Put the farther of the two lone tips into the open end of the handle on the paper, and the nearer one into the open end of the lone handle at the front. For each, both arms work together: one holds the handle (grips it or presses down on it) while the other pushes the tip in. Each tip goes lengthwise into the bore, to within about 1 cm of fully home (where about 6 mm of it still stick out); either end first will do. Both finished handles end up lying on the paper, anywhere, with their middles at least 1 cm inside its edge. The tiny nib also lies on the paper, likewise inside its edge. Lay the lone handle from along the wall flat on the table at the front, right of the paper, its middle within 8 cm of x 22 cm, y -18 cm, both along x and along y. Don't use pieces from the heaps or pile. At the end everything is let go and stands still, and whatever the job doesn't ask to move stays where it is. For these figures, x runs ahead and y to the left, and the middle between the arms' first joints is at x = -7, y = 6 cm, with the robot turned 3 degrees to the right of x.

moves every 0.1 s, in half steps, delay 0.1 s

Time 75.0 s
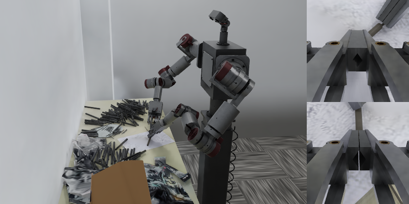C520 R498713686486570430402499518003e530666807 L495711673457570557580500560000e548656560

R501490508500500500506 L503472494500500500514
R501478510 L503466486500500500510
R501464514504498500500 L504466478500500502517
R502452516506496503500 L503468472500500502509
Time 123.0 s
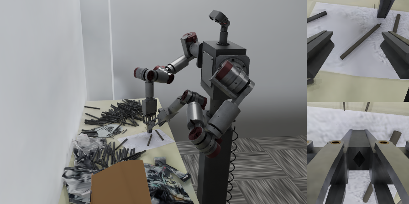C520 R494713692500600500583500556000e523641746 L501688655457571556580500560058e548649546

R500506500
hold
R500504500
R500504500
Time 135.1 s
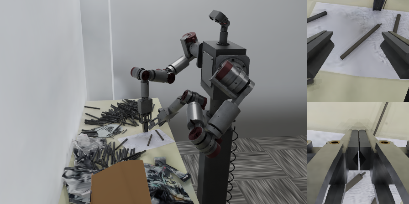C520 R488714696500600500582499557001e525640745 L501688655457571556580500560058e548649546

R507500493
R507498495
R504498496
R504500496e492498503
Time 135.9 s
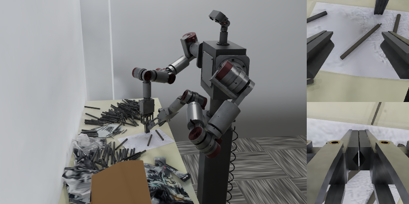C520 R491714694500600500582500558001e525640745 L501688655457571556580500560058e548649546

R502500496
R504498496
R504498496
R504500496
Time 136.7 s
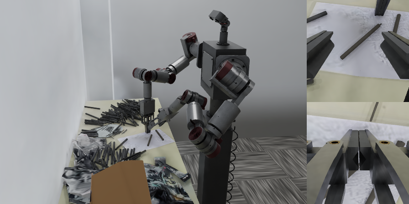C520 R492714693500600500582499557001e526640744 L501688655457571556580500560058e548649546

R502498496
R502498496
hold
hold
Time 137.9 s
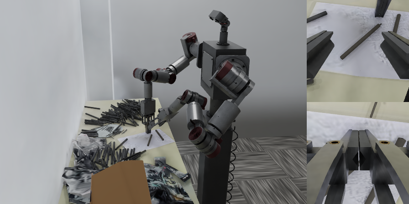C520 R492714693500600500582500557001e526640744 L501688655457571556580500560059e548649546

R500504500
R500506500
R500504500
R500504500
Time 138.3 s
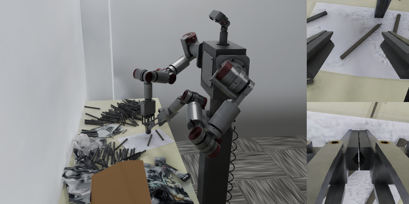C520 R492715693500600500582500557001e526640744 L501688655457571556580500560059e548649546

R500500500
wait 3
R500498500
R500496500
R500498500500500500514
R500498500500500500513
R500498500500500500509
hold
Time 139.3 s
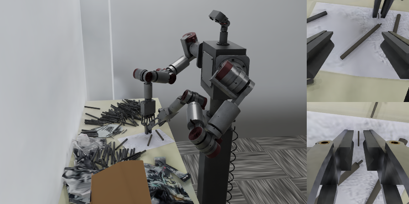C520 R492715693500600500582500557012e526640744 L501688655457571556580500560059e548649546

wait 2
R500488502
R498476502
R482456518505494507507
R466440533509488513507
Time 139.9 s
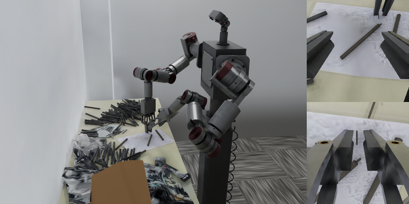C520 R492710694499600502581500559015e525639744 L501688655457571556580500560059e548649546

R449434549514482520510
R439432560518478524507
R437430562518478524510
R437430564516480524507
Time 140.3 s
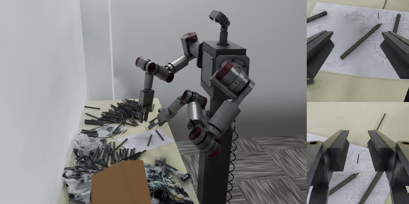C520 R481696705483598512570504571026e521638745 L501688655457571556580500560059e548649546

R437430564516480524509
R437432564518480524506
R448446551514484520500
R464460536508490515500
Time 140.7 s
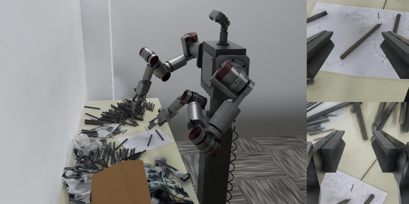C520 R469683717465592519558505582035e517637749 L501688655457571556580500560059e548649546

R482480518503496506500
R493496505
R500500502
hold
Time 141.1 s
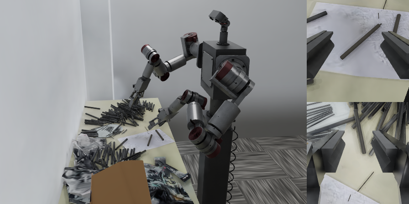C520 R467680719462590520556506583035e515637751 L501688655457571556580500560059e548649546

hold
R492502501e498500502
R471510509502496502500e493502513
R444520520504492504500e483508528
R418530534503492506500e475510542
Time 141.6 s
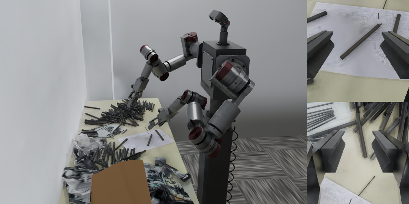C520 R461681721460589519553506584035e513638754 L501688655457571556580500560059e548649546

R400540548505490507500e470512555
R385548562505488507500e469512567
R375552579505488509500e467514579
R371556599507490509500e471514587
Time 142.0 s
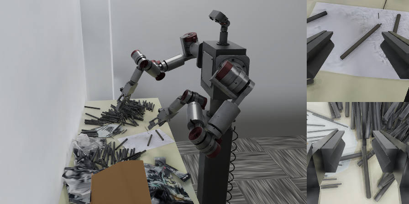C520 R437691732453586518544506590035e508640767 L501688655457571556580500560059e548649546

R373558615507490509500e474510592
R378554630507492509500e480510598
R386550645507494509500e485506599
R395542652507496511500e492506598
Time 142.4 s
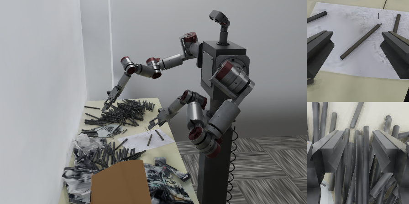C520 R412702756446582518536503593035e503642785 L501688655457571556580500560059e548649546

R409534657507498511500e498504594
R425524653507498511500e503502587
R441516641507500511500e506500577
R455510622505502509500e508498561
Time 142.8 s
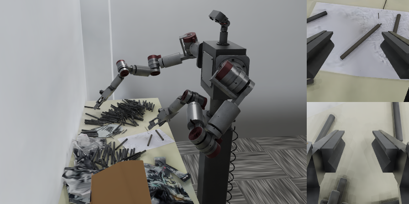C520 R395707786439576521534501594035e503642801 L501688655457571556580500560059e548649546

R468504593503500506500e507498545
R484502557e505498529
R495502524e501498510
R499500506
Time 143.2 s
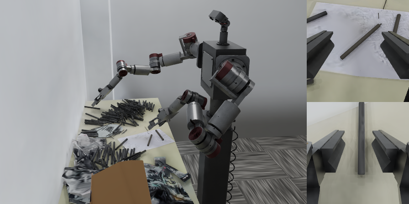C520 R391708800437574523534501594035e504642809 L501688655457571556580500560059e548649546

hold
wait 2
R500502498502500500500
R502502498
R502504498
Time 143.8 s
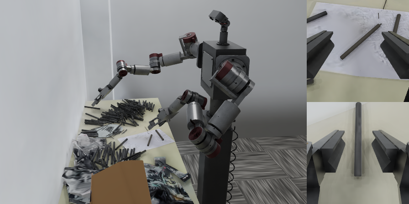C520 R391708799437574523534500594035e504642809 L501688655457571556580500560059e548649546

R502504500
R502504498500502502492e507512489
R502504500500502502492e509514487
R504508498500500500495
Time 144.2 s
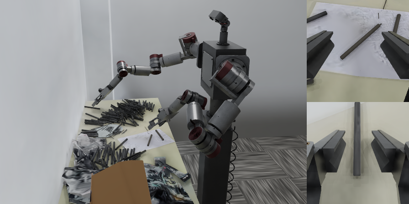C520 R391709800436573524535500594028e505643808 L501688655457571556580500560059e548649546

R502508498
R502506498
R502504498
R502504500
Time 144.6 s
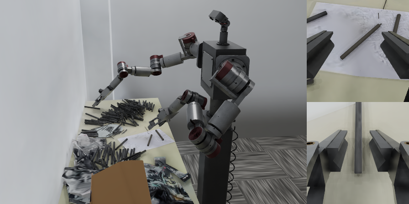C520 R392710799436574523535500594028e506644807 L501688655457571556580500560059e548649546

Re505508486
R500504500e506510485
R502510496
R502508498
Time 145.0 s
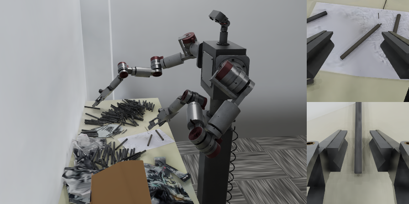C520 R392710799436573523535500594028e507645806 L501688655457571556580500560059e548649546

R500504500
R500506500
R500506500
R502504500
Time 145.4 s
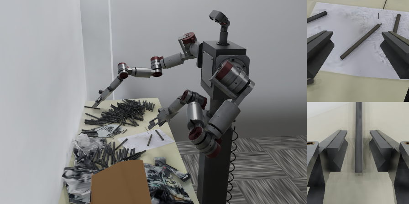C520 R392711799436573523534500594028e507646805 L501688655457571556580500560059e548649546

R502502500
R500504500e503506486
R500506500e504506484
R502508496
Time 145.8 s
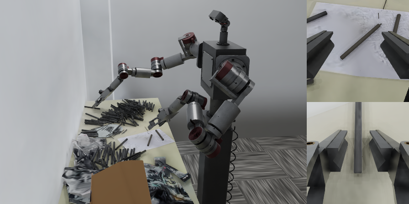C520 R392712799436573523535500594028e507647805 L501688655457571556580500560059e548649546

R500506500
R500506500
R500506500
R500504498
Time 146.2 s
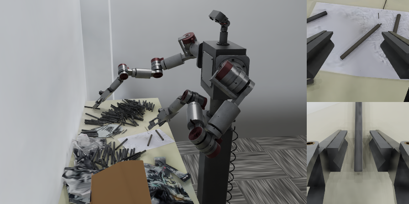C520 R392713799436573523535500594028e508647804 L501688655457571556580500560059e548649546

R500504500
R500504500
R500504500
R500506500e503506486
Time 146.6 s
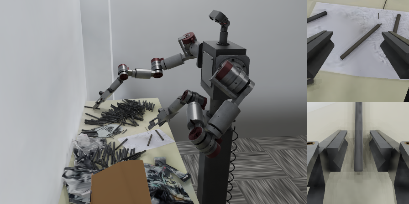C520 R392714799436573523535500594028e508647803 L501688655457571556580500560059e548649546

R500506500e503506486
R502508498
R502506498
R500500500
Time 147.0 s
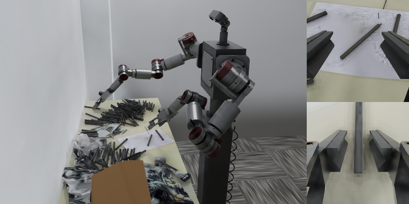C520 R391714799436573523534500594028e508648802 L501688655457571556580500560059e548649546

R500500500
R502500500500500500495
R502500500500500500495
R502502500500500500473
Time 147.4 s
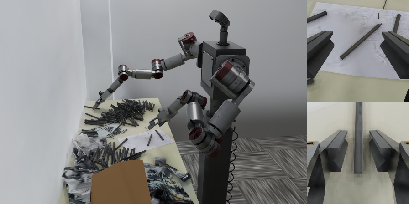C520 R391714799436573523534500594025e508648802 L501688655457571556580500560059e548649546

R500500498500500500475
R502500500500500500487
R504504498498502500493
R502500500500500500493
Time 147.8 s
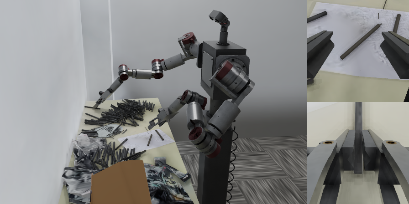C520 R392713799435573523534500594008e509648803 L501688655457571556580500560059e548649546

R500502500500500500493
R506492501
R512480501
R531462495500496496493
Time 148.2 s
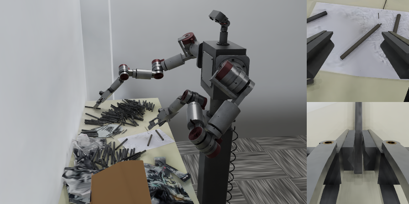C520 R393712798436573523533500594008e510649804 L501688655457571556580500560059e548649546

R547448489503490494493
R563438476503484492493
R574436468503478488493
R576434464503476486493
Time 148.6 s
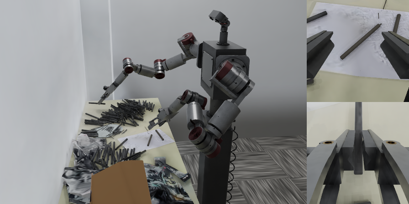C520 R405699792438577516522497598008e512650810 L501688655457571556580500560059e548649546

R576434464503476486493
R574432464503478488493
R574432464503478488493
R574430462503476488493
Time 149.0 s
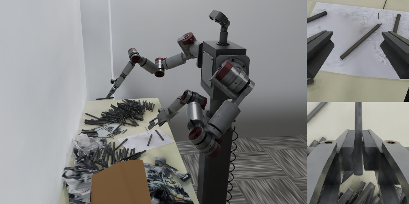C520 R422686785444583508504492600008e511647814 L501688655457571556580500560059e548649546

R575430460501476488493
R558444468501482490493
R539458476501486494493
R519478488500494498493e492496483
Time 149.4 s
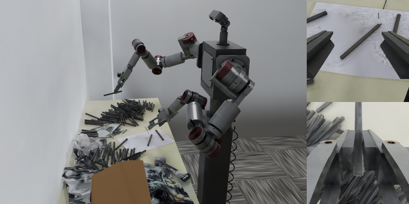C520 R435675778450586502488491599008e507643813 L501688655457571556580500560059e548649546

R504492496e499504486
hold
hold
hold
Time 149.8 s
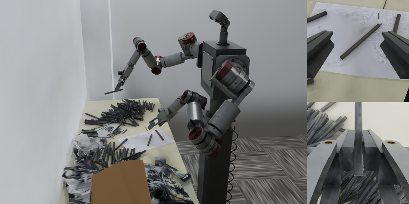C520 R435673778449586502489491599008e507642812 L501688655457571556580500560059e548649546

hold
R500502498502496498493e500500500
R503508492504488498493e502500504
R510518485504478496493e505502513
R515524475507468495493e506502519
R521532470509460495493e510502523
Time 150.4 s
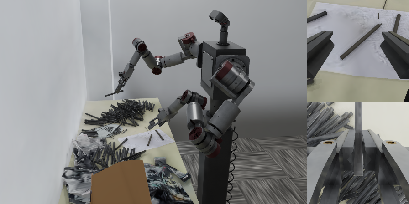C520 R437677774452587497473488596008e507643814 L501688655457571556580500560059e548649546

R530540465511450493492e511504527
R540548462511444491492e513504530
R551550457507440491492e515502534
R563552456505436488492e518502538
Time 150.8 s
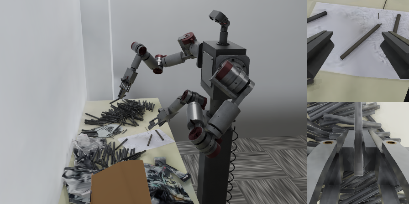C520 R445686765460590485436484575008e510643819 L501688655457571556580500560059e548649546

R573552459501436488492e518500538
R583552458497436488492e522500541
R591548459495438487492e522498541
R595540462491440489492e522496541
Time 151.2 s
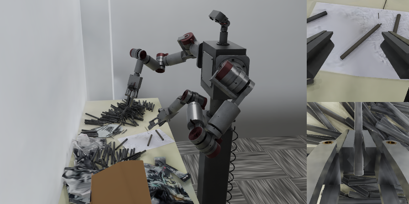C520 R463696755479593470407491535008e514643828 L501688655457571556580500560059e548649546

R598530466485442488492e526496543
R597522472481448488492e526494543
R591512475479456490492e526492539
R583504479479462492493e524492537
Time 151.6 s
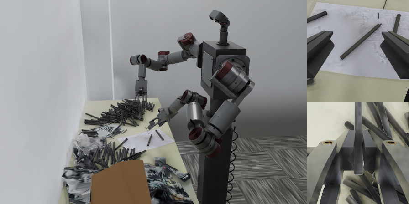C520 R483701748501589454400499496008e519642835 L501688655457571556580500560059e548649546

R575498480479468494493e523492533
R562492482479474494492e521490530
R552488487479478494493e517490526
R539488490480484496493e518492522
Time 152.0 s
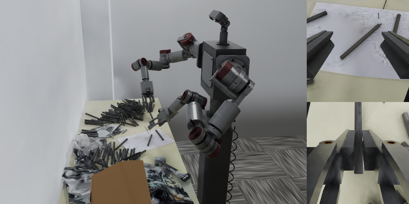C520 R497700743516580442404500474008e523641842 L501688655457571556580500560059e548649546

R529488493484490498492e514494518
R521492496490494499492e511494513
R510496499494496499492e503496506
Re500498502
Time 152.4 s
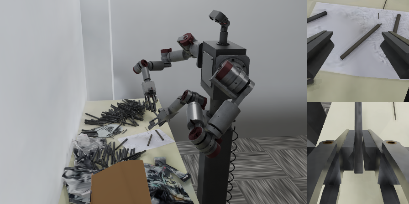C520 R502698742521575437405499468008e526640845 L501688655457571556580500560059e548649546

hold
hold
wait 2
R498524498e502508496
R498572498e511524489
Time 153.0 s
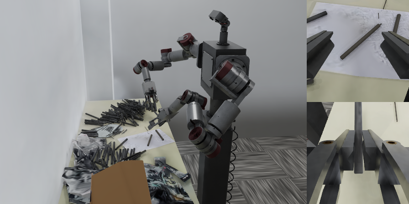C520 R501699743520574436405498468008e526641845 L501688655457571556580500560059e548649546

R504586500e515526490
R508548501e509514493
R504512500
hold
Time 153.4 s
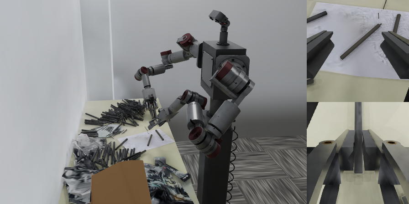C520 R502711743521575437405499468008e528643844 L501688655457571556580500560059e548649546

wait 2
R500502500
R500504500
R500504500
R500504500
R500506500
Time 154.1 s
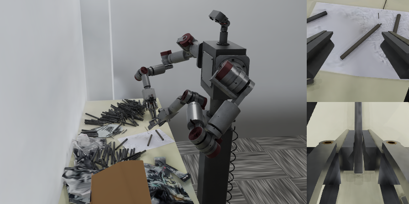C520 R501711743520574436405499468008e528644844 L501688655457571556580500560059e548649546

R500506500
R500506500
R500506500
R500504500
